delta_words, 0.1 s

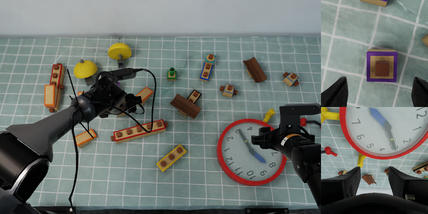R 295 714 239, 2 85 52, -100 4 -1, 47. L -130 789 341, -5 97 25, 98 0 19, 56. Camera 852, 0 92 40, 100 0 0

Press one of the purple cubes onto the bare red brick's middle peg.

R right 2 up 7 away 3 tipaway 2 open 1 L tipaway 0 close 1
